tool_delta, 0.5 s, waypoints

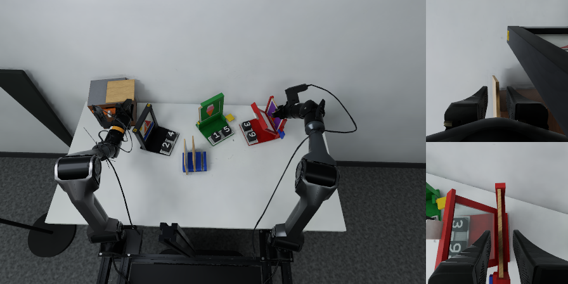R 296 829 596, -19 79 59, 95 0 31, 27. L -338 809 607, 15 8 99, -2 100 -8, 24. Camera 1001, 1 88 47, 100 -1 0

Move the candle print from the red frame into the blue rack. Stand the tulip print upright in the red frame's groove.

R503498498501501499501 L500500500500500500499
